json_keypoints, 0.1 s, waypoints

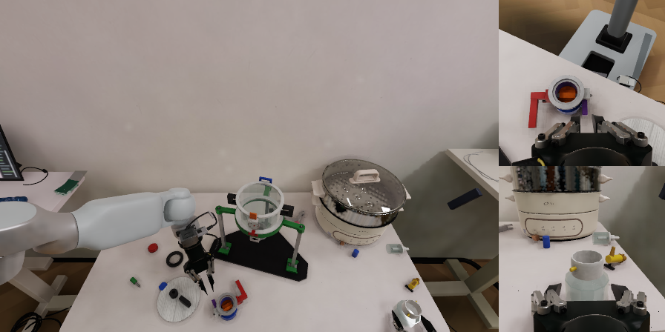R 364 -478 17, 94 -5 -33, -6 -100 -1, 77. L 401 127 76, -41 -25 -88, -49 87 -2, 18. Camera 100 -9 833, 76 2 -65, 2 -100 -1
{"right": {"points": [250.7, -471.8, 57.1, 366.6, -430.1, 17.5, 360.8, -526.6, 16.8]}, "left": {"points": [450.5, 156.8, 181.2, 391.8, 143.0, 75.8, 410.4, 110.3, 76.4]}}

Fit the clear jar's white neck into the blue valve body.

{"right": {"points": [250.4, -471.1, 56.2, 365.2, -457.5, 17.5, 362.3, -499.9, 17.3]}, "left": {"points": [450.4, 157.1, 181.0, 391.4, 143.0, 75.7, 410.4, 110.1, 76.4]}}
